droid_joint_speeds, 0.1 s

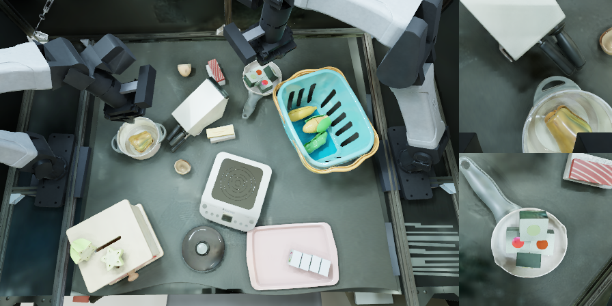R joints -38 132 129 -83 -1 -66, 283 -124 137, 3 7 -100, 85 52 6, 46. L joints 38 79 49 -45 15 35, 125 263 82, -6 -35 -93, -100 5 5, 26. Camera -184 0 768, 28 1 -96, -2 -100 -1

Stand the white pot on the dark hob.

[0.00, 0.00, 0.00, 0.00, 0.00, 0.00, 0.36, -0.01, 0.09, -0.18, 0.31, -0.02, 0.00, 0.64]
